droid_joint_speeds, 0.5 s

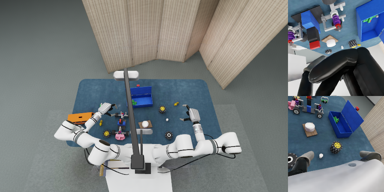R joints 2 -61 2 -112 -87 83 3, 308 -322 244, 42 72 -55, 90 -27 34, 98, tips -5 66 147, -11 154 152, -14 79 81, -30 80 71, -46 83 61. L joints -33 -68 8 -82 96 71 -27, 358 242 181, -8 -78 -62, 93 -27 23, 44, tips 1 86 130, 20 126 149, 18 80 81, 34 81 71, 54 79 71. Camera -100 -13 1288, 48 0 -88, -2 -100 -1

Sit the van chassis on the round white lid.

[0.00, 0.00, 0.00, 0.00, 0.00, 0.00, 0.00, 0.00, 0.000, 0.000, 0.000, 0.000, 0.000, 0.000, 0.000, 0.000, 0.000, 0.000, 0.000, 0.000, 0.000, 0.000, 0.000, 0.22, -0.47, 0.10, 0.57, 0.05, 0.09, -0.51, 0.48, 0.000, 0.000, 0.000, 0.000, 0.000, 0.000, 0.000, 0.000, 0.000, 0.000, 0.000, 0.000, 0.000, 0.000, 0.000]
